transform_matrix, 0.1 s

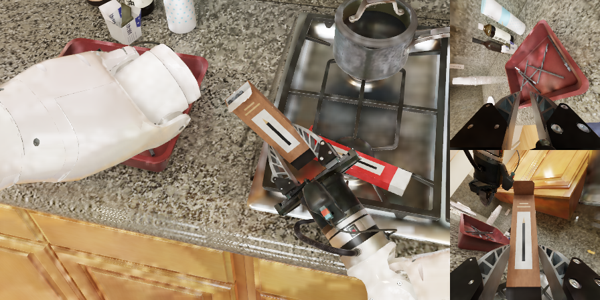R 533 -31 145, 78 56 26, 37 -76 53, 46. L 582 237 191, 62 37 -69, -46 -54 -70, 16. Camera -13 -19 839, 60 9 -79, 6 -100 -7
right matrix: -0.497 0.373 0.783 0.533 0.315 -0.763 0.564 -0.031 0.808 0.527 0.262 0.145; gripper: 0.046
left matrix: 0.639 -0.459 0.617 0.582 -0.752 -0.543 0.375 0.237 0.162 -0.703 -0.692 0.191; gripper: 0.016

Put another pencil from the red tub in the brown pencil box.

right matrix: -0.497 0.372 0.784 0.533 0.316 -0.764 0.563 -0.031 0.808 0.527 0.262 0.145; gripper: 0.031
left matrix: 0.730 -0.357 0.583 0.594 -0.635 -0.669 0.386 0.261 0.252 -0.652 -0.715 0.178; gripper: 0.017
